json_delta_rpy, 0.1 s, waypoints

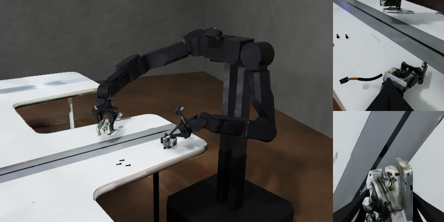R 696 -239 98, 8 5 -100, 46 -89 -1, 59. L 493 22 76, 55 -67 -50, -78 -63 -2, 0. Base. Camera 1551 1233 783, -61 -72 -34, -76 65 0

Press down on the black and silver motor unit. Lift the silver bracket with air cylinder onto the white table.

{"right": {"position": {"x": 4.0, "y": 0.5, "z": 5.7}, "rotation": {"roll": -0.3, "pitch": -0.4, "yaw": 0.0}, "grip": 0.19}, "left": {"position": {"x": -6.3, "y": 0.8, "z": -11.9}, "rotation": {"roll": 0.9, "pitch": 1.8, "yaw": 0.4}}, "base": {"forward": -0.1, "left": 0.0, "turn_left": 0.0}}
